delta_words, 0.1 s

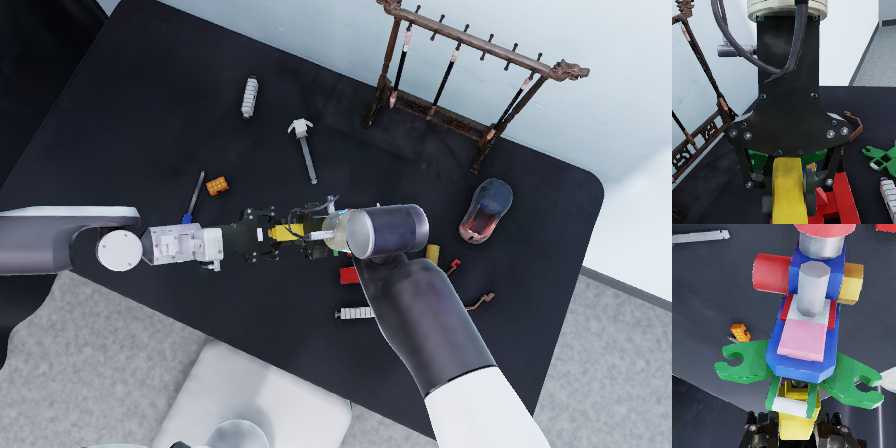R -56 799 184, -46 87 19, 9 26 -96, 26. L -94 823 188, 88 42 20, 9 25 -96, 28. Camera 1029, 0 97 24, 100 0 0

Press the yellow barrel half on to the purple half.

R down 2 tipaway 0 close 26 L tipaway 0 close 28
